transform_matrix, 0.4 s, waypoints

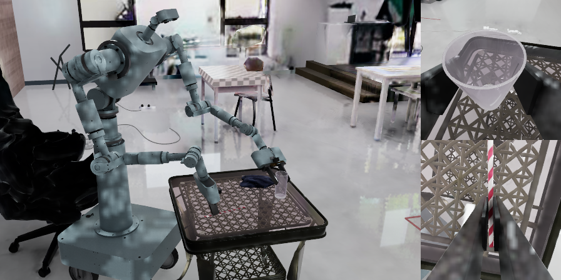R 489 -231 55, 21 20 -96, 70 -72 0, 5. L 724 46 119, 62 -59 -51, -69 -72 -1, 57. Camera 995 -1677 943, -32 88 -34, 94 34 0
right matrix: 0.686 0.697 0.208 0.489 0.668 -0.717 0.198 -0.231 0.287 0.003 -0.958 0.055; gripper: 0.005
left matrix: 0.366 -0.694 0.620 0.724 -0.362 -0.720 -0.592 0.046 0.857 -0.008 -0.515 0.119; gripper: 0.057

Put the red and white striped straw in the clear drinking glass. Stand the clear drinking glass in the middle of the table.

right matrix: 0.813 0.574 0.093 0.469 0.534 -0.801 0.272 -0.206 0.230 -0.171 -0.958 0.074; gripper: 0.000
left matrix: 0.321 -0.771 0.550 0.686 -0.397 -0.636 -0.661 0.036 0.860 -0.006 -0.511 0.124; gripper: 0.051
